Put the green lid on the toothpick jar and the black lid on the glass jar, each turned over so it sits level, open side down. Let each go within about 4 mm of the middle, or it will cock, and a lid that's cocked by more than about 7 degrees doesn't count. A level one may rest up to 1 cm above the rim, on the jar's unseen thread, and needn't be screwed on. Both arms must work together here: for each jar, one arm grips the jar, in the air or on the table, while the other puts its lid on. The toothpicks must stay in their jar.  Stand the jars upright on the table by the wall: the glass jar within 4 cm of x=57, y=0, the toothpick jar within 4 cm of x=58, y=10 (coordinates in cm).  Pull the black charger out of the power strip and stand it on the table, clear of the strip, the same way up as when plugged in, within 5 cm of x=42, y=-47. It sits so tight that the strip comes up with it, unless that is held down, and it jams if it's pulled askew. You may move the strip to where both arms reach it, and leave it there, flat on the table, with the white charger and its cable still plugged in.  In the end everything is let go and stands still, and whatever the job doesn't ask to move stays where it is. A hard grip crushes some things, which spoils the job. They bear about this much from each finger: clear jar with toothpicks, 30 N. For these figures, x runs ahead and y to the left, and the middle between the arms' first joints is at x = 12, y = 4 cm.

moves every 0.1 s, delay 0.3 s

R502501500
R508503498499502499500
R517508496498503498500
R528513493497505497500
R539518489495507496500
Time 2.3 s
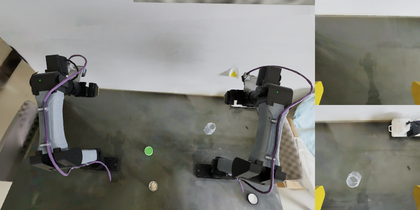C561 R594658343505589545600499492093 L415655353503588547600500495093

R546520485495508496500
R552523479494509495500
R557528472493509495500
R559530464492509495500
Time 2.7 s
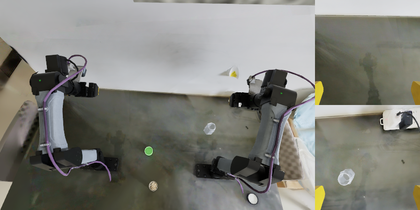C561 R604663339510591540599497483093 L415655353503588547600500495093

R559532456491510495500
R557533448490510496500
R552535439489510497500
R546536431488510498500
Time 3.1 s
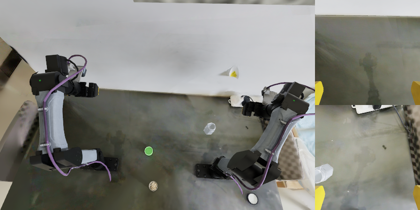C561 R622673326516594530595494468093 L415655353503588547600500495093

R538538424488510500500
R528538421488509501500
R518538419489509503500
R507537419490508504500
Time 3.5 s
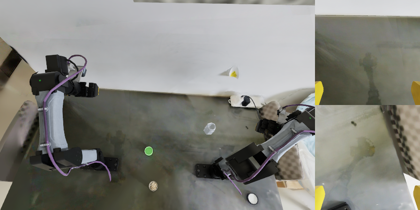C561 R637685303519597516588491452093 L415655353503588547600500495093

R497536421491508505500
R488535426493507506500
R480533433494506507500
R474530440495506507500
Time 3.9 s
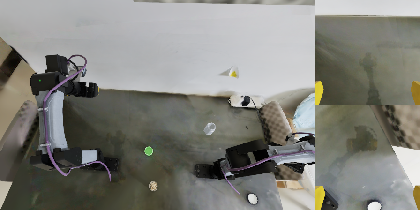C561 R640697276515599505579492439093 L415655353503588547600500495093

R470528448496505507500
R468525456498505507500
R468522463499504507500
R470519471499503506500
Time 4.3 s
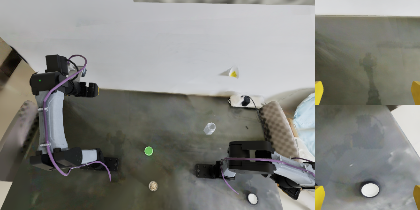C561 R632708256508600501570495429093 L415655353503588547600500495093

R472516479500501506500
R476513486500500506500
R482509491500499505500
R488506496500499504500
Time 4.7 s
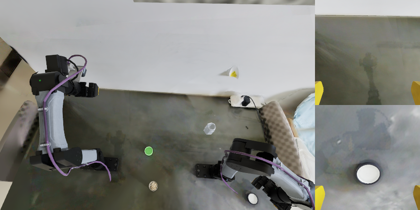C561 R623714245504600500564498424093 L415655353503588547600500495093

R490504499500499504500
R491503500500499504500
R491503501500499504500
R490503501501500504500
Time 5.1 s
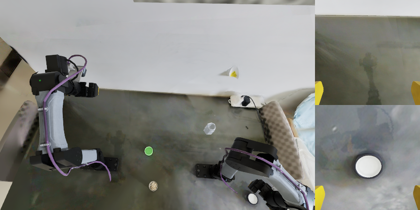C561 R621715243503600500564498424093 L415655353503588547600500495093

R490503501501500504500
R491502501501500504500
R493501502501500503500
R494501503
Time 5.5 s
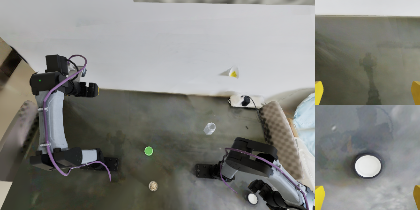C561 R621716242503600499565498424093 L415655353503588547600500495093

R495501503
R495501503
R496500502
R497500502
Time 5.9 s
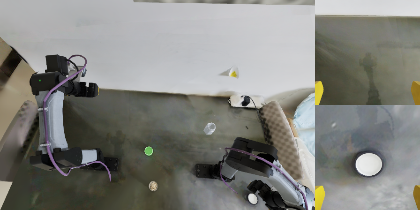C561 R620716242502600499565498424093 L415655353503588547600500495093

R498500502
hold
hold
hold
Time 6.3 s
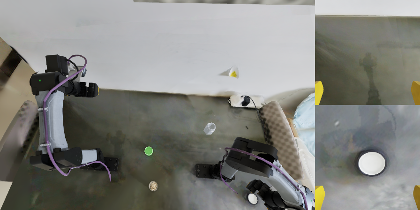C561 R619716243500600500565500424093 L415655353503588547600500495093

hold
R501510498500500500493
R502519496500500500493
R504526494499500499495
R510524490497500496500
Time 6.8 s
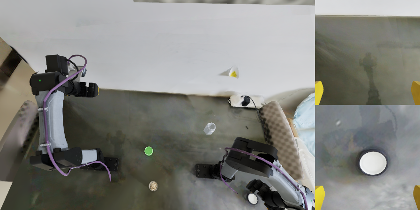C561 R618716243499600501565501424091 L415655353503588547600500495093

R514516488496499494500
R515513488496499494500
R514512489496499494500
R512512491496500494500
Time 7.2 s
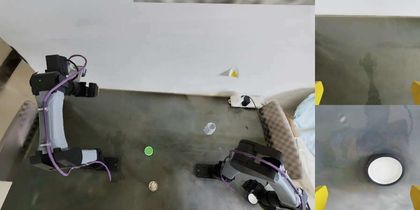C561 R616724244495600504564507424086 L415655353503588547600500495093

R511509491496500495500
R512507491496500495500
R512508491496500495500
R510509492497500495500
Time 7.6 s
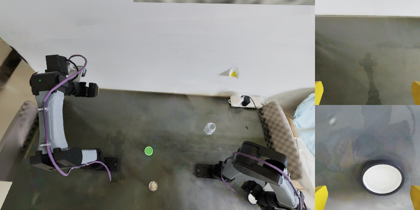C561 R616728244495600503565506424086 L415655353503588547600500495093

R509510493497500495500
R510507492497500495500
R511504492497500495500
R511501492497500495500
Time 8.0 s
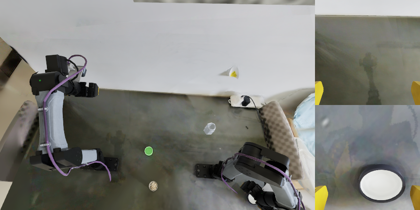C561 R617730243496600503565505424086 L415655353503588547600500495093

R511501493497500495500
R510501493497500496500
R510500493497500496500
R508500495498500497500
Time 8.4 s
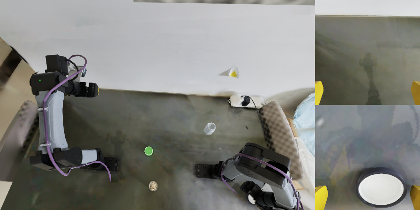C561 R617731243496600503565505424086 L415655353503588547600500495093

R506500496498500498500
R504500497
R502499498
hold
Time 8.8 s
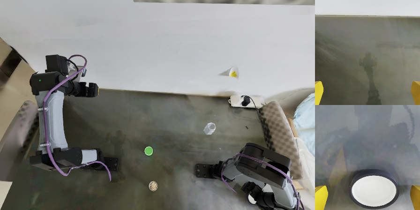C561 R619732242499600501565501424086 L415655353503588547600500495093

hold
hold
R501499500500500500460 L515504498499500494500
R501499500500500500460 L529509497499500487500
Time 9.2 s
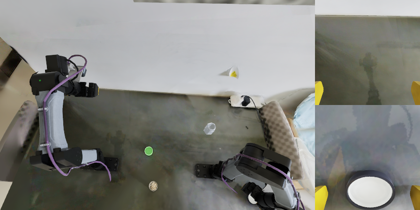C561 R619732241499600500565501424086 L415655353503588547600500495093

R501499500500500499472 L534510496499500485500
R501499500500500499491 L540508495500500482500
R501499500500500500492 L544502495503499480500
R501499500500500500492 L541499495504499481500
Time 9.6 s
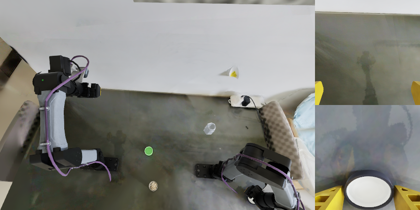C561 R619732241499600500565501424048 L420660353508590542600493494093

R502486503501499499490 L543499496504498480500
R504473505501498499490 L544500497503498478500
R504468506501497499490 L540500497503499480500
R507467516503494498490 L542499497503498479500
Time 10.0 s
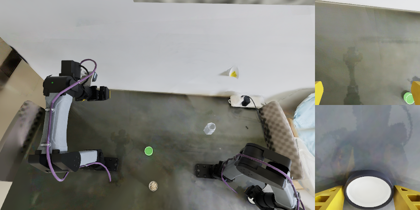C561 R619732241499600500565501424048 L431663351522589540597478496093

R508471528506490498490 L545499498504498478500
R506477531507490499490 L542497498504499480500
R508478537509489497490 L542496498504499479500
R511477541510487496490 L544496500504498477500
